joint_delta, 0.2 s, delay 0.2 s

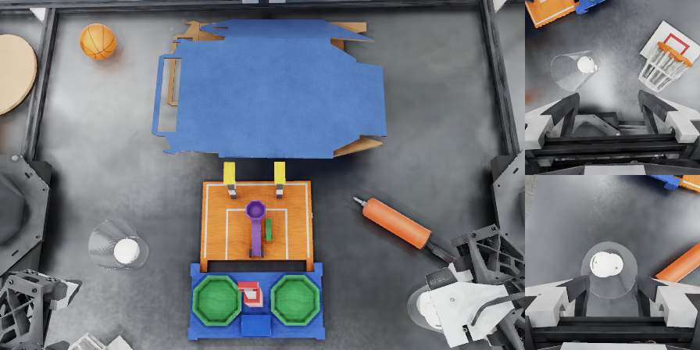R joints 38 -23 47 -7 54 23, -144 -251 130, -6 21 -98, 95 31 1, 47. L joints -55 -9 32 20 78 -43, -163 259 150, 33 -18 -93, -89 26 -37, 78. Camera -173 -7 781, 30 2 -95, 0 -100 -2

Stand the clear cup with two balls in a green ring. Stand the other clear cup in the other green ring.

R585400597386420672520 L475351634588416323501
